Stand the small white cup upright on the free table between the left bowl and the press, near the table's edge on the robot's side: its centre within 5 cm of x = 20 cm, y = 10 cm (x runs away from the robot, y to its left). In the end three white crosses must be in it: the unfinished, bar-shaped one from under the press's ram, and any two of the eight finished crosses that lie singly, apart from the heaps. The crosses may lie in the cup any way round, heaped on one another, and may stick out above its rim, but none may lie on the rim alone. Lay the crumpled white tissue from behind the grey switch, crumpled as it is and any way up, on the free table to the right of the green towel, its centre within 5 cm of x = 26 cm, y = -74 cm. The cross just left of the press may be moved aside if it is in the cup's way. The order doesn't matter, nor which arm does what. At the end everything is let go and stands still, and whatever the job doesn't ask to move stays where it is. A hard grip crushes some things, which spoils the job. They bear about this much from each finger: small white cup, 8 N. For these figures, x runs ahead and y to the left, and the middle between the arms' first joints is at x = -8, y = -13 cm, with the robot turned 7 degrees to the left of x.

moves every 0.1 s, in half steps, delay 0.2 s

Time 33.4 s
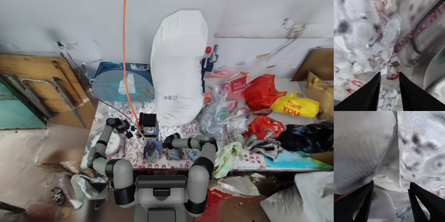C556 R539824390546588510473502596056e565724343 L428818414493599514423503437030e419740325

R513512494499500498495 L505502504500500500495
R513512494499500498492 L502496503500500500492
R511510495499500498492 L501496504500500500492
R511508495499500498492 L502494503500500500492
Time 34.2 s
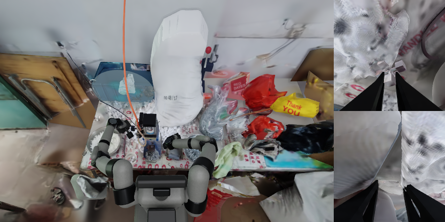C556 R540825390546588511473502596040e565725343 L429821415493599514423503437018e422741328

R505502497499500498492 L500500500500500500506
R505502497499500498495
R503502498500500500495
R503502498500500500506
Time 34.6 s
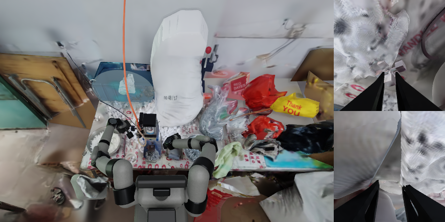C556 R540825390546588511473502596037e565725343 L429821415493599514423503437017e422741328

R504502495
R502488499 L500478500505500494500
R498474501 L501456502509500489500
R496464505 L494452499513498487500
R495460511 L487460499515496487500
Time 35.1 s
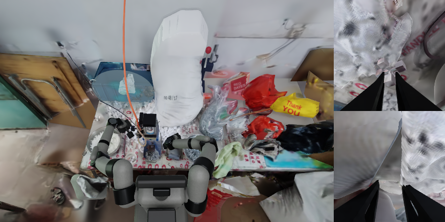C556 R540825390546588511472502596037e566724343 L431818416496599516422507438017e420741326

R493470512 L494484495509498492500
R492482506 L494504492
R491490501 L498506497
R489490502 L501504497
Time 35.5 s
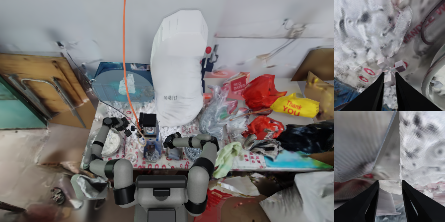C556 R541821390547588511473503596037e566721343 L429810416502597524423517439017e414738322

R489490502 L502504499
R489490502 L502506499
R492492503
R495494503
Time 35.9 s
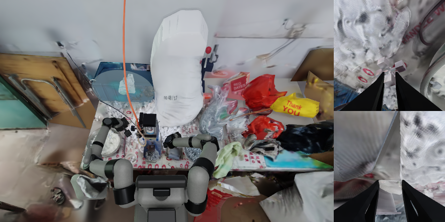C556 R541821390547588510473503596037e566721343 L429810416502597524423517438017e414738321

R494496502
R497498502
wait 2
R485484510495500513500 L503472501507506488500
R473468521491500526500 L508442502512512479500
R484446526494498523500 L506428491514514478500
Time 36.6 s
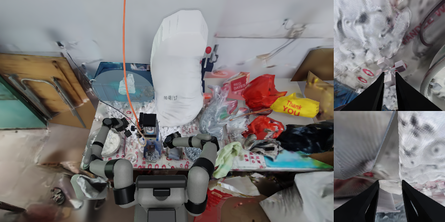C556 R539820390545589510473503596037e567720343 L430810416505597525424519438017e414738321

R503440515497496514500 L506432484514514481500
R513446498497494509500 L511452456505512489500
R523448494500492507500 L509476428496510498500
R552458477501490502500 L510484398489510505500
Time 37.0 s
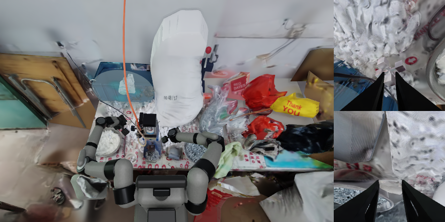C556 R536810393532595506470504595037e573714341 L433797415522592533423537447017e408733316

R574464464503486498500 L509490375486510507500
R605474452504482495500 L512488366484510509500e459410426
R623476452504478495500 L508488366485508510500e473392436
R637482462505478494500 L518496367484510516500
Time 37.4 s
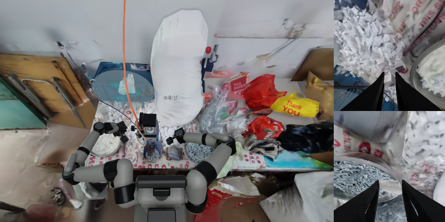C556 R545802386530595508462504592037e583704333 L437792395523594526420534451017e400721304

R638488468508478494500e563460404 L525502367484510523500
R638496468507478495500e554468405 L540510378485512527500
R638502461504480495500 L546516391487512533500
R640506457504480495500 L532518422490510531500
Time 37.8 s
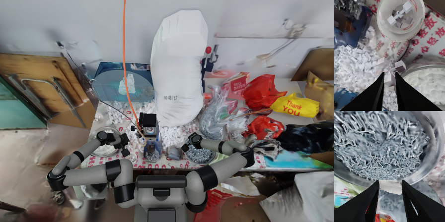C556 R570799379531594517446502584037e596694316 L443791370514598516414520454017e397702295

R643496468507478495500 L533516439491508523500
R644494469505478494500 L513506477497504514500
R642498463505478494500 L510488508505504504500
R639500463504478495500 L496488515505502504500
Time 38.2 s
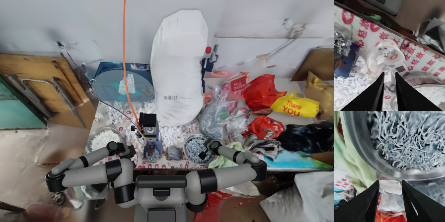C556 R596800371529592525433502574037e601688301 L450796353498600506409501458017e398699293

R638500461504478495500 L497498502
R635502461504478495500e511506473
R634506452502478496500e511514485
R634512447499480496500
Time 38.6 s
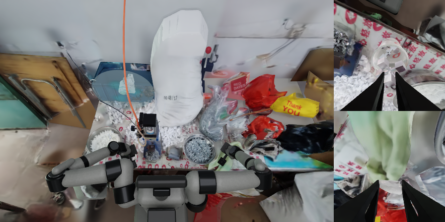C556 R622798366528590534421501562037e603687294 L451794354497600508409501458017e398700293

R632512448499480496500 Le508490502
R602524464501484497500 Le510488500
R580536472499488498500 L502490513
R546572483498492501500 L504486519506502498500
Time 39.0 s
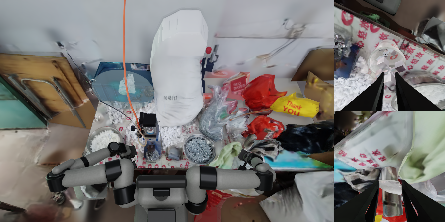C556 R649799357526588540414503550037e604691294 L449796352496600506409499458017e398699293

R541592486
R524596481497502502500 L501504497
R511586485e504574524
R503564493e503558512 L498498504
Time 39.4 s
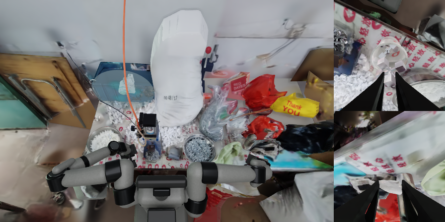C556 R661810354526587541412504547037e605702302 L450794354496600508409500458017e399699293

R503556483
R503536479496500501516 Le508490504
R501512494498500501516 Le508490504
R502500503500498500512 L501492512
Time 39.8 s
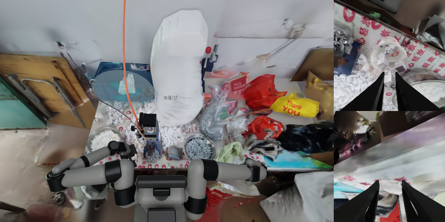C556 R662823352525588540412503548039e606713306 L450795354496600508409500458017e399698293

L502494511
L500504493
L500506493
hold
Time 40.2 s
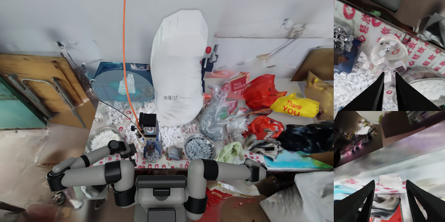C556 R663823352526588540412504548052e606714306 L450794355496600509409500458017e400697293

hold
hold
hold
hold
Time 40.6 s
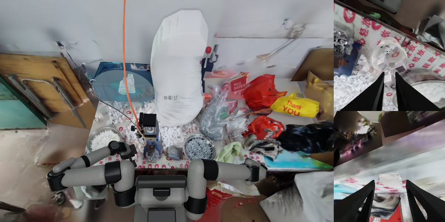C556 R663823353525588540412504548052e606714306 L450794354496600508409500458017e400697293

R493474490
R488448482
R492412481 L500518507
R509388484502504496500 L499536513
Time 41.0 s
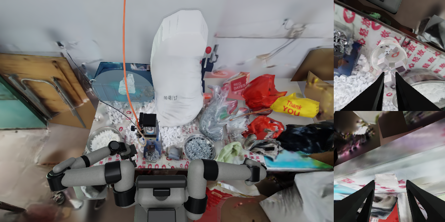C556 R659822352523589540411502546052e606711305 L450794354496600508409500458017e400698294

R506402491 L501546509
R503428493 L504548499
R500466490 L503530498500500500514
R498490494 L504512495500500500507e505500507
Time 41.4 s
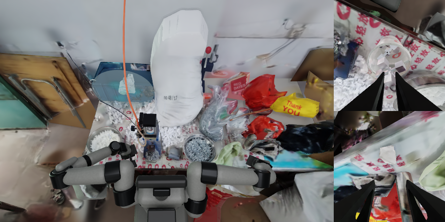C556 R660803350525588541412502548052e606696296 L449800357496599509409500459017e400701296

R497502492 L503502498e505494504
R495504493 L500496507
R497504495 L499494513
R498504494 L499498506
